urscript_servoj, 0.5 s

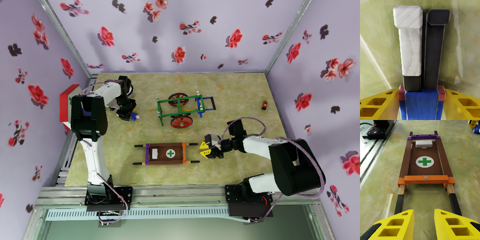R joints 14 83 24 -10 -63 -66, 184 -113 67, -2 90 -43, 100 3 0, 22. L joints -6 126 94 -57 0 -79, 415 266 16, 0 -1 -100, 96 -28 0, 44. Camera -106 -5 847, 50 -1 -86, -1 -100 0
servoj([0.2464, 1.4413, 0.4202, -0.1665, -1.0913, -1.1495]) # right
rq_move(196) # right
servoj([-0.1118, 2.2005, 1.6377, -0.9981, 0.0072, -1.3780]) # left
rq_move(134) # left

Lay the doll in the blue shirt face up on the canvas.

rq_move(194) # right
servoj([-0.1324, 2.0789, 1.6283, -1.1111, 0.0011, -1.1909]) # left
rq_move(255) # left
